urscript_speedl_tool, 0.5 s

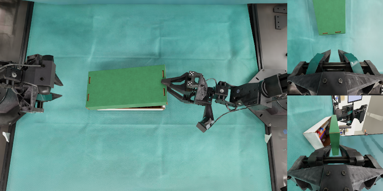R 81 587 152, -96 20 21, -17 -97 16, 30. L -243 578 133, 42 91 -1, -1 -1 -100, 28. Camera 684, 2 98 20, 100 -2 0

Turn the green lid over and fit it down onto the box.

speedl(in_tool([0.012, -0.010, -0.003, -0.03, -0.02, -0.16]), a=5) # right
rq_move(255) # right
speedl(in_tool([0.000, 0.000, 0.000, 0.00, 0.00, 0.00]), a=5) # left
rq_move(161) # left
